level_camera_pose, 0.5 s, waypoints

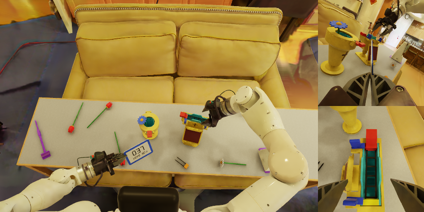R 218 1060 486, -49 86 13, 25 0 97, 65. L -169 1083 295, 89 16 43, 45 -44 -77, 2. Camera 1450, -1 89 46, 100 1 0
R555765371451586513525500597065 L458771324589516543545456423002

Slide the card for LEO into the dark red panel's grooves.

R548777374452587513526500597066 L458771324589516543545456423000
